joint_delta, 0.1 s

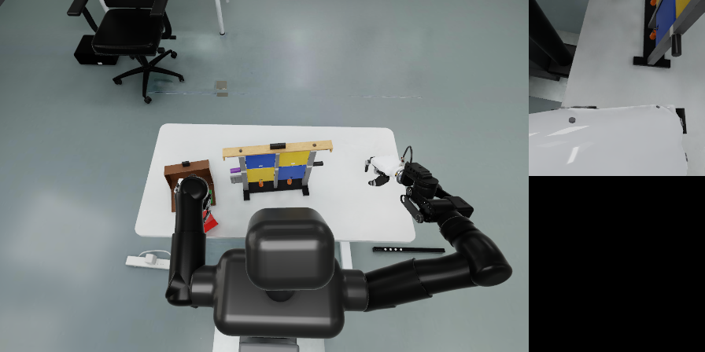R joints 160 -61 -88 102 -47 8 4, 400 -324 278, -3 50 -87, 98 18 7, 38, tips -54 108 197, -55 181 186, -64 128 153, -84 130 144, -104 131 134. L joints -97 5 83 -85 21 24 26, 412 387 17, -12 10 -99, 97 21 -9, 72, tips 39 106 194, 38 198 188, 56 130 159, 76 134 150, 96 137 141. Camera -93 30 1190, 47 2 -88, 3 -100 -1

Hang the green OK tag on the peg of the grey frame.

R500500500500500500500504t500501500i500499500 L475506503479502497497504t500500500
